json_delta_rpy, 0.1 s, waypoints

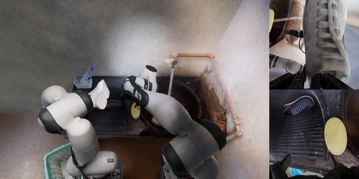R 379 61 125, -15 39 -91, -25 -90 -35, 89. L 349 252 225, -8 -97 23, 37 19 91, 14. Camera -132 36 1102, 55 -2 -84, -5 -100 -1

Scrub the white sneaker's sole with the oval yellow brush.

{"right": {"position": {"x": 4.6, "y": -30.2, "z": -10.0}, "rotation": {"roll": -13.2, "pitch": -5.2, "yaw": 5.2}}, "left": {"position": {"x": 2.1, "y": 1.9, "z": -4.0}, "rotation": {"roll": -4.0, "pitch": -8.8, "yaw": -0.4}, "grip": 0.00}}
